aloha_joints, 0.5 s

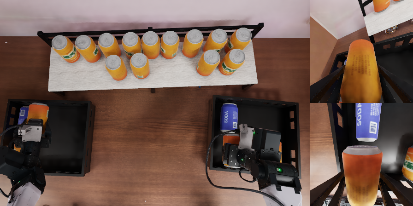R joints -9 82 57 -55 -5 -3, 273 -270 109, 18 7 -98, -8 -99 -9, 66. L joints 37 91 33 29 22 38, 364 441 111, 87 19 -45, -1 -92 -40, 66. Camera 297 -4 849, 19 2 -98, 1 -100 -1
[0.637, 1.583, 0.574, 0.504, 0.376, 0.668, 0.71, -0.149, 1.436, 0.988, -0.956, -0.094, -0.045, 0.70]

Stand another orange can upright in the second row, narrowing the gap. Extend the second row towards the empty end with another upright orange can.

[0.461, 1.365, 0.670, 0.023, 0.168, 0.581, 0.26, -0.139, 1.430, 1.000, -0.971, -0.090, -0.028, 0.26]
